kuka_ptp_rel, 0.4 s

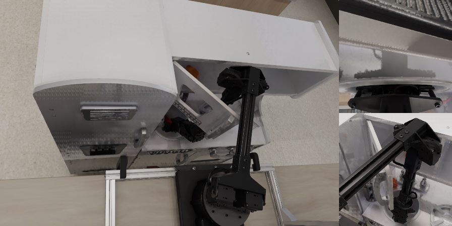R joints -16 80 21 -32 -49 -8, 291 -18 -22, 60 24 -76, -37 93 1, 26. Camera -10 250 729, 40 -31 -86, -9 -95 30

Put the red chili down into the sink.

PTP_REL {A1 0.21, A2 0.28, A3 -0.52, A4 0.30, A5 -0.11, A6 -0.38}
GRIP(49.4)
